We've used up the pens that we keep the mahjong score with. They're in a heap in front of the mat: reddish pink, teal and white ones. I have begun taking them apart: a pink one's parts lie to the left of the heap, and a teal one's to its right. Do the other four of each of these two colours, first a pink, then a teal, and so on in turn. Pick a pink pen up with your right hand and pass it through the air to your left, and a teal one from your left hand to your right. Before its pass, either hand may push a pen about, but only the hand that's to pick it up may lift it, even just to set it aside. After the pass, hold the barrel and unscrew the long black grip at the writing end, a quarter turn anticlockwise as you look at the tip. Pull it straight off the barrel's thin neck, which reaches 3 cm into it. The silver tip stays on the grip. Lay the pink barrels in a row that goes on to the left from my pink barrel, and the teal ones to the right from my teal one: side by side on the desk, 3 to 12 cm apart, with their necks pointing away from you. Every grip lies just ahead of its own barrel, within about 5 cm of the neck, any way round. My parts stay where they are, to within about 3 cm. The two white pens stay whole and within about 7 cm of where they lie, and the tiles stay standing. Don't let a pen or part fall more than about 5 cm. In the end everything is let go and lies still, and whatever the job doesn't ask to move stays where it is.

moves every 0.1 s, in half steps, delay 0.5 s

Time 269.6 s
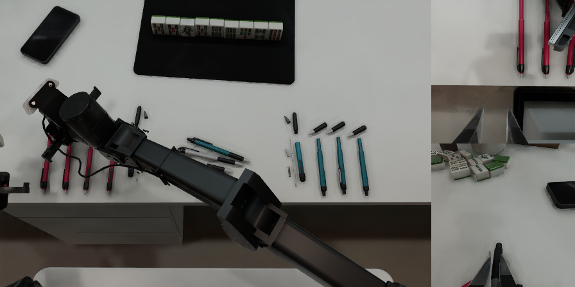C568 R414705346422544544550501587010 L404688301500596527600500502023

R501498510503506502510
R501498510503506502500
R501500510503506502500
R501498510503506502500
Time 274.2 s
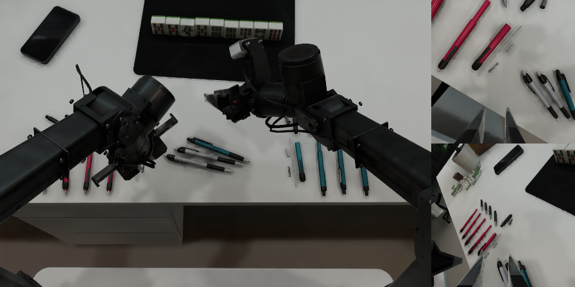C568 R504675342416546529554562556026 L472691317500599510573493568019

R572488484481496505500 L565508508494474499500
R573488483480496507500 L563510507491474499500
R571488482480496507500 L563512507491474499500
R564490482482496508500 L557512506493476500500
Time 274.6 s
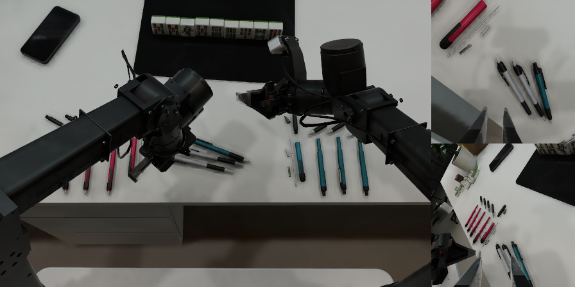C568 R517675342416548526554569549029 L484692321501600509564493577016

R540494484487496506500 L537508501496482500500
R531494486487496506500 L531506499496486500500
R530492488489496507500 L528506503496486500500
R530492488489498507500 L530508501496488500500
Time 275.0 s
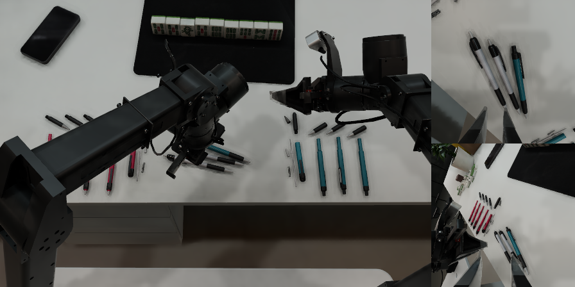C568 R532672341415549522553574540029 L497694324501600505552495585016

R525492489490498506500 L523506497495490501500
R518492490491498507500 L518502497497490501500
R513494489493498508500 L515502495497492501500
R512494491493498508500 L514502496497494501500
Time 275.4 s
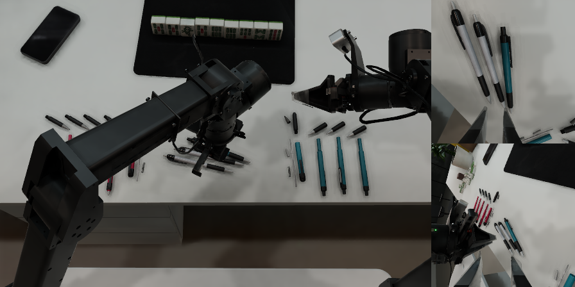C568 R540671340415549518552577535029 L504696326501600504544496590016

R511492493493498508500 L514502496497494501500
R510490492493498508500 L512502495497494501500
R509492493493498508500 L512502495496494500500
R504492493495498509500 L508500495
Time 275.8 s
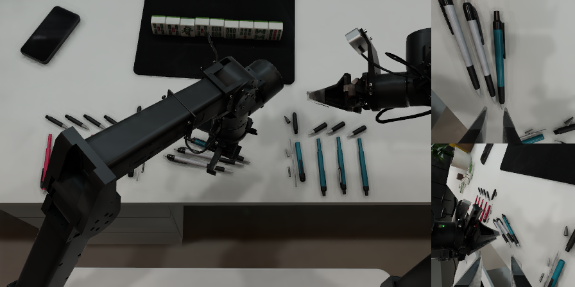C568 R545671339415550517553579532029 L508697326501600503539497592016

R499494495496498507500 L501500494
R494492494498498508500 L500498493
R494494494498498508500 L500498493
R494494494498498508500 L500498493
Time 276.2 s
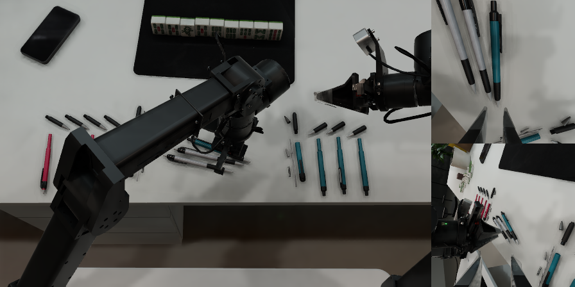C568 R548670339415550516553579530029 L511698327501600502536498593016

R494494494496498507500 L500498493
R496496495497500505500 L499498495
R499496497
hold
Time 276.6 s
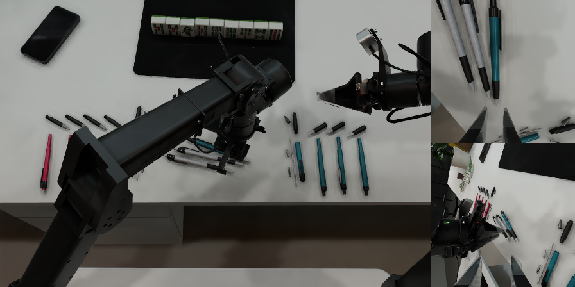C568 R549670339415550516553580530029 L511698327501600501536498593016

hold
hold
hold
L502520504
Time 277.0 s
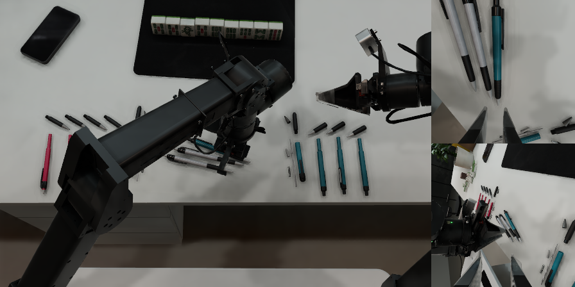C568 R548670339413548515550581529029 L511698326500600500535499594016

L503542506
L505554508502502501500
L504556509
L502550508
L500544507
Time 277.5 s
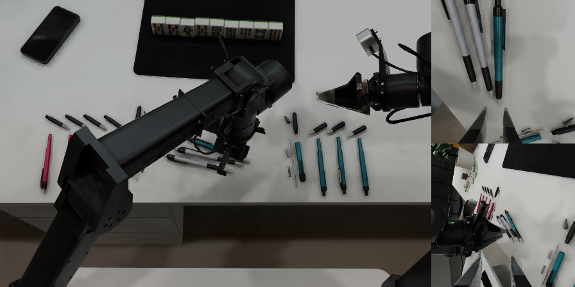C568 R548670339413548515550582529029 L511699326500600500535500594016

L500536507
L500532507
L499522506502502501484
L499514506502502501484
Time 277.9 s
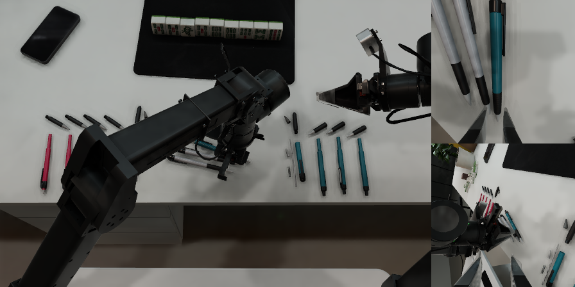C568 R548670338413548515550582529029 L511708326500600500535500594016

L499508506500502500491
L497508505500502500491
L497508505500502500491
L497488505
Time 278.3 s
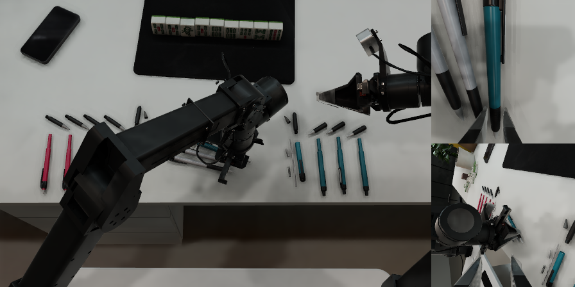C568 R548670338413548515550582529029 L512712326500600500535499594010

L496466502
L498456503
L498456499
L498468499502548501491
L498482499503594502491
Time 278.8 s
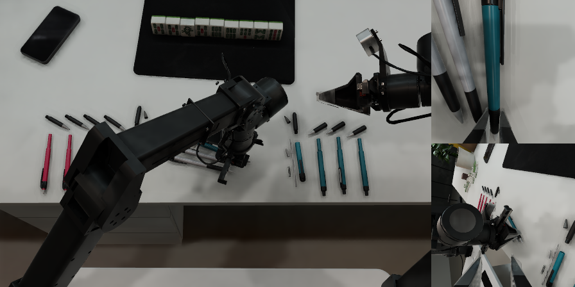C568 R548670338413548515550582529029 L512712327501600500536499593010

L500490500503624502491
L502492501504632500491
L502492501504634500491
L502494501504634500491
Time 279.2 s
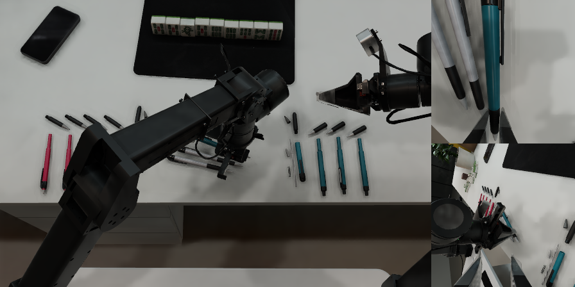C568 R548670338413548515550582529029 L511706327500600500543500590010

L502494501503636502491
L503494502503636502491
L503494502504636500491
L502500501503634502491
